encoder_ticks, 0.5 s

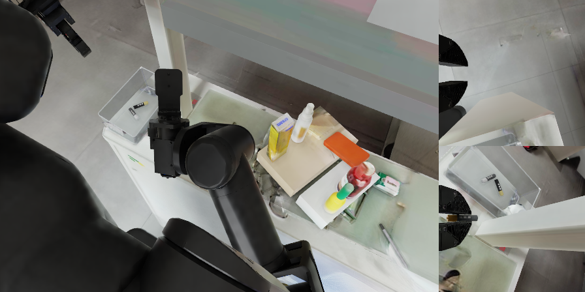R joints -14 -23 40 -133 -80 64 -58, 337 63 97, 52 48 -71, 57 -81 -13, 9. L joints -62 75 -57 -102 119 78 43, 407 389 126, 23 2 -97, -27 -96 -8, 20. Camera 35 -246 706, 43 24 -87, 49 -87 0
1884,1783,2506,536,1140,2780,1385,9,1338,2904,1395,889,3406,2932,2536,20

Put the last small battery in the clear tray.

1725,1877,2581,671,1158,2861,1522,0,1338,2904,1395,889,3406,2932,2536,20
